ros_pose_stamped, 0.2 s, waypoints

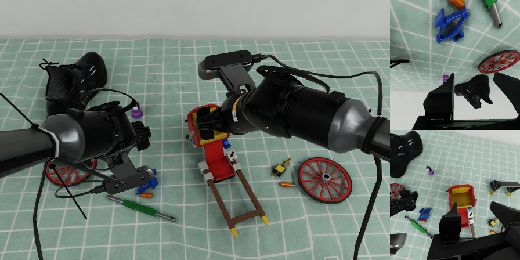R 399 -15 130, 56 16 -81, 24 -97 -2, 81. L 381 214 70, 49 24 -84, -39 92 4, 83. Camera 12 52 577, 63 -1 -77, -1 -100 1
right_pose: {position: {x: 0.3989, y: -0.0148, z: 0.1304}, orientation: {x: -0.945, y: -0.112, z: -0.303, w: 0.049}}
right_gripper: {position: 0.0807}
left_pose: {position: {x: 0.3812, y: 0.2145, z: 0.0703}, orientation: {x: -0.185, y: 0.941, z: 0.073, w: 0.274}}
left_gripper: {position: 0.0825}

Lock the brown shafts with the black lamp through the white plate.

right_pose: {position: {x: 0.3842, y: -0.0535, z: 0.1132}, orientation: {x: -0.968, y: -0.025, z: -0.248, w: 0.034}}
right_gripper: {position: 0.0702}
left_pose: {position: {x: 0.3813, y: 0.2145, z: 0.0704}, orientation: {x: -0.185, y: 0.941, z: 0.073, w: 0.274}}
left_gripper: {position: 0.0816}
